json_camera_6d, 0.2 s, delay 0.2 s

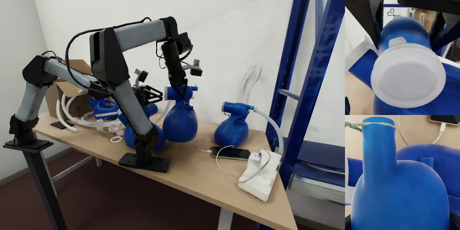R 39 -99 609, 29 83 48, 6 48 -87, 65. L -56 -82 610, 99 6 9, 7 33 -94, 93. Camera 369, 0 -94 -33
{"right": {"position": [0.039, -0.099, 0.609], "rotation": [0.956, -0.279, -0.089, 0.060, 0.483, -0.874], "gripper": 0.065}, "left": {"position": [-0.056, -0.082, 0.610], "rotation": [0.088, -0.943, -0.321, 0.066, 0.327, -0.943], "gripper": 0.093}}

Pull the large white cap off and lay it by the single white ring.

{"right": {"position": [0.041, -0.103, 0.603], "rotation": [0.945, -0.306, -0.113, 0.050, 0.480, -0.876], "gripper": 0.025}, "left": {"position": [-0.036, -0.094, 0.607], "rotation": [0.034, -0.943, -0.331, 0.055, 0.332, -0.942], "gripper": 0.094}}
